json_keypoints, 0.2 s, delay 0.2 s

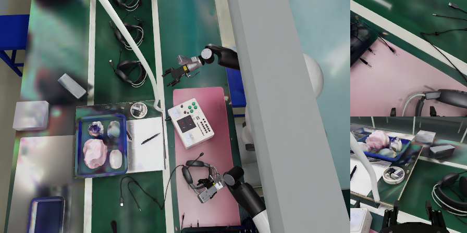R 446 -317 179, 88 30 -36, 34 -94 4, 54. L 282 271 66, 47 17 -87, 54 -83 13, 69. Camera 435 356 1499, -2 -33 -94, -100 5 0
{"right": {"points": [339.7, -353.5, 222.4, 433.2, -282.6, 177.8, 458.3, -351.8, 181.1]}, "left": {"points": [225.9, 250.6, 170.6, 305.9, 234.0, 72.1, 258.3, 308.0, 60.9]}}

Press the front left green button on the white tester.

{"right": {"points": [321.3, -334.9, 233.8, 400.0, -268.1, 166.7, 426.2, -315.9, 172.2]}, "left": {"points": [247.9, 282.9, 205.8, 330.3, 265.2, 109.4, 287.1, 342.9, 99.6]}}
